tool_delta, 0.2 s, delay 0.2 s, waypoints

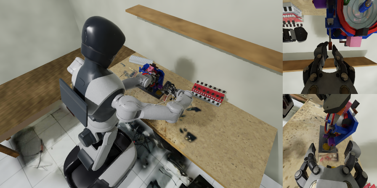R 212 947 869, -64 26 72, 61 -40 68, 100. L 139 876 922, 52 50 69, -80 1 60, 11. Camera 1164, 0 77 63, 100 0 0

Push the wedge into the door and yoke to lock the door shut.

R500500499500500500501 L508501506500500500489
